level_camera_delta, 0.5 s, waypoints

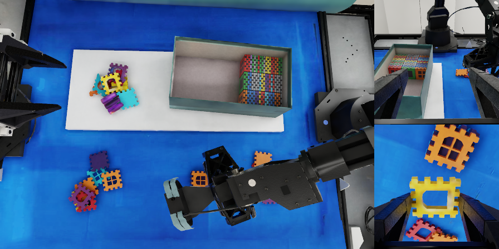R 109 589 -21, 1 100 0, -33 0 94, 46. L -178 358 129, 100 -2 -1, -2 -2 -100, 61. Camera 655, 6 98 20, 100 -6 0

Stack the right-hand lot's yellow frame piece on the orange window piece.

R458528505500541500493
